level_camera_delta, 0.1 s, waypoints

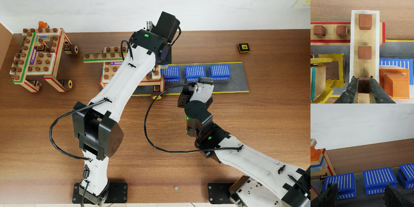R 126 587 303, 6 21 98, 99 13 -8, 48. L -6 594 418, -2 86 50, 100 1 3, 13. Camera 785, -1 93 36, 100 1 0

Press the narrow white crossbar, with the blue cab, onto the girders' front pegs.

R500500500500500500501 L500518501496499501487
